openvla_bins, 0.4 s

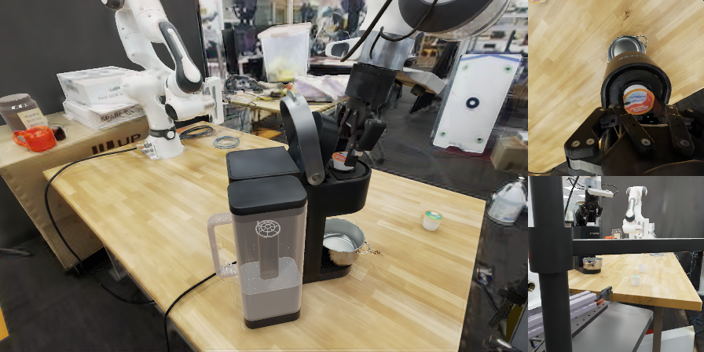R 165 -41 519, -16 87 46, 16 49 -86, 49. Camera 527, -3 -87 -50

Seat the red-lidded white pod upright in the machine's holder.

128 128 128 128 127 127 179
